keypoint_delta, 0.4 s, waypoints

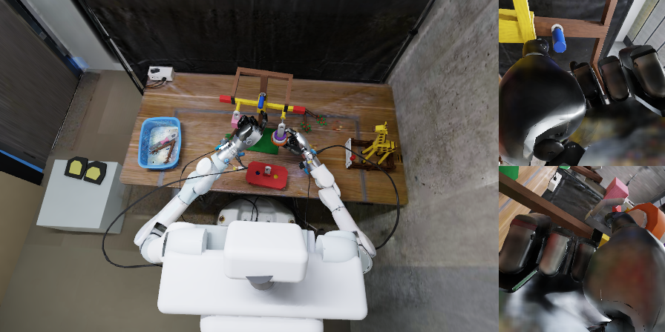R 129 1036 541, -99 -10 11, -10 -4 -99, 11, tips -23 -151 235, -24 -169 236, -7 -144 142, 13 -145 137, 32 -150 128. L 23 875 560, 15 10 98, 64 -77 -2, 42, tips -36 143 233, -37 196 234, -12 152 144, 5 158 133, 24 163 123. Camera 1254, 0 93 36, 100 0 0

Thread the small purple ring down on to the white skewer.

R500500500499500489501501510t500500500i500500500 L511508509503479494510472505
